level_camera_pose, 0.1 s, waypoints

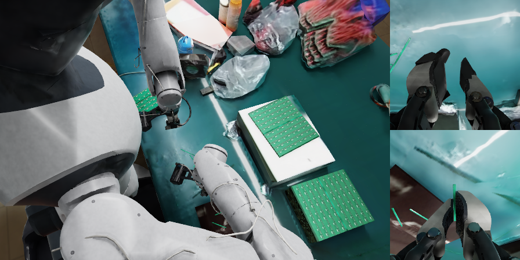R 46 916 240, 0 100 0, 33 0 94, 2. L -86 880 481, -1 100 1, -24 -1 97, 10. Camera 968, 0 89 46, 100 0 0
R511729310500600500533500594002 L478720370499600501476499597010

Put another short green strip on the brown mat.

R513729307500600500535500594000 L481721367500600501474499597011
